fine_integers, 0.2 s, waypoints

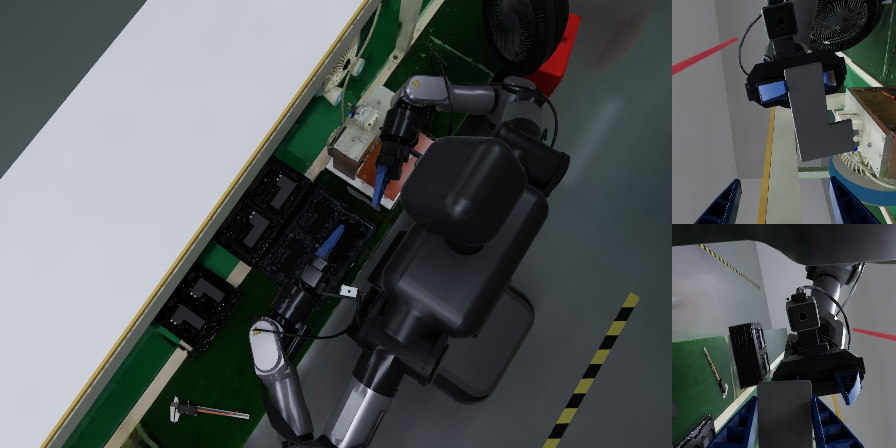R 183 -18 372, -30 95 -5, 16 10 98, 31. L 213 90 391, 2 -100 0, 0 0 -100, 49. Camera 139 212 1341, 9 -14 -99, -82 -57 0
18298,-1767,37245,1253,-20593,-19070,3082,21309,9049,39126,-260,22096,-22114,4894

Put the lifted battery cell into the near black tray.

17987,849,38617,3073,-20352,-20036,2028,21304,9045,39138,-262,22092,-22117,4996
